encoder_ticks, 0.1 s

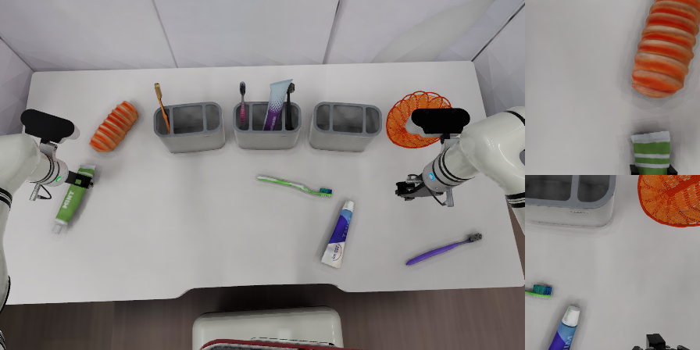R joints 36 92 -98 -77 -131 -100 203, 342 -297 112, 1 1 -100, 0 -100 -1, 0. L joints -37 -90 99 34 131 62 -155, 410 443 30, 17 10 -98, -26 -96 -14, 30. Camera 151 21 877, 30 -1 -95, -2 -100 1
2456,3090,937,1167,552,906,4361,0,1627,1027,3172,2437,3537,2757,284,30

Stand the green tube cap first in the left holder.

2456,3090,937,1167,552,906,4361,0,1651,1068,3170,2541,3538,2826,243,0
